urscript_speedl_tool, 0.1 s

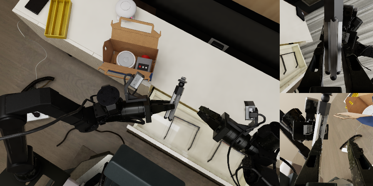R 175 589 53, -79 2 61, 36 83 43, 37. L 93 582 69, 99 -2 11, 2 -91 -41, 24. Camera 869, 0 98 18, 100 0 0

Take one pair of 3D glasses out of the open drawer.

speedl(in_tool([-0.020, 0.034, -0.020, -0.21, -0.03, -0.26]), a=5) # right
rq_move(160) # right
speedl(in_tool([0.051, -0.044, -0.057, 0.27, -0.09, -0.05]), a=5) # left
rq_move(230) # left
